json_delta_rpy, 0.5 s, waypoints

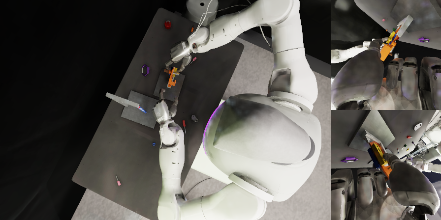R 443 -198 124, -4 50 -86, -99 -12 -3, 30, tips -53 -68 200, -51 -106 200, -29 -70 100, -9 -76 95, 8 -85 85. L 400 -51 153, 4 -80 -59, 99 -3 12, 58, tips -53 63 197, -51 132 197, -23 78 97, -4 79 90, 17 85 83. Camera 347 107 1089, 4 -9 -100, -90 -44 0

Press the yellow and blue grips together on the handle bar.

{"right": {"position": {"x": 0.1, "y": 1.2, "z": -2.3}, "rotation": {"roll": 0.2, "pitch": 0.0, "yaw": 0.1}, "grip": 0.00, "thumb": {"thumb_x": 0.0, "thumb_y": 0.1, "thumb_z": 0.0}, "index": {"index_x": 0.4, "index_y": 0.8, "index_z": -0.3}}, "left": {"position": {"x": 0.0, "y": 0.1, "z": 0.0}, "grip": 0.61, "index": {"index_x": 0.2, "index_y": -0.4, "index_z": 0.0}, "middle": {"middle_x": 0.0, "middle_y": 0.0, "middle_z": -0.1}}}
